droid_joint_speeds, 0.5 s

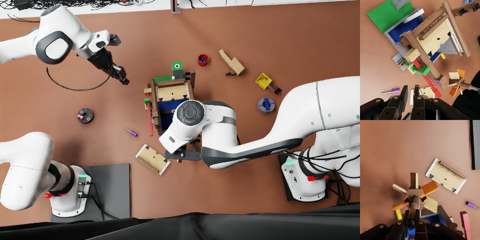R joints 103 0 -22 -126 -5 131 -88, 90 18 246, 6 7 -100, 12 99 8, 13. L joints -104 -51 70 -139 18 121 -14, 347 231 291, -27 -47 -84, -49 -69 54, 15. Camera -165 28 1171, 35 -1 -94, -6 -100 -1

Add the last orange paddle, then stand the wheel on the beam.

[-0.08, 0.11, 0.00, 0.07, 0.13, -0.03, -0.45, 1.00, 0.11, 0.09, 0.14, 0.10, -0.08, -0.01, -0.18, 0.83]
